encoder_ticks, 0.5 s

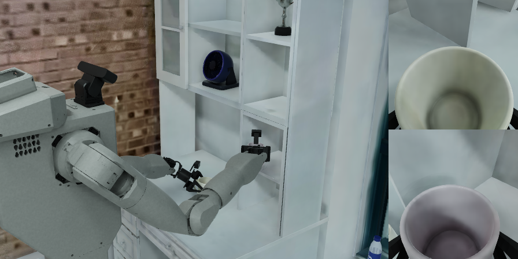R joints -44 -5 18 60 -6 -28 32, 884 -16 331, 70 63 -33, 66 -75 0, 80. L joints 40 19 -18 -35 4 -2 57, 808 242 83, 52 -72 -46, -81 -59 1, 82. Torso joints -234. Base. Camera -554 -1277 1133, 61 71 -34, 76 -65 0
1545,1986,2255,2732,1977,1724,2415,80,2500,2269,1849,1652,2089,2024,2696,82,-234,0,0,2048

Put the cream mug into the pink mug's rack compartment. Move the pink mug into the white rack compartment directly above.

1638,1961,2246,2907,1973,1643,2399,56,2392,2278,1869,1382,2099,2207,2606,56,-234,0,0,2048
